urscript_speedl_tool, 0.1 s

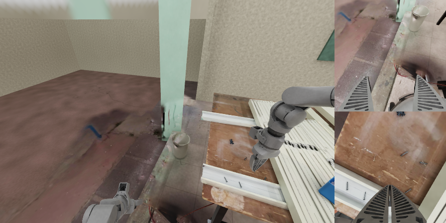R 436 605 414, 0 100 1, 99 0 16, 2. L -206 858 372, 0 87 49, 100 -1 1, 119. Base. Camera 671, 0 54 84, 100 0 0

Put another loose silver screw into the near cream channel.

speedl(in_tool([-0.021, -0.012, -0.007, 0.02, -0.05, -0.07]), a=5) # right
rq_move(255) # right
speedl(in_tool([0.000, 0.000, 0.000, 0.00, 0.00, 0.00]), a=5) # left
rq_move(2) # left
set_base([0.000, 0.000, 0.00])
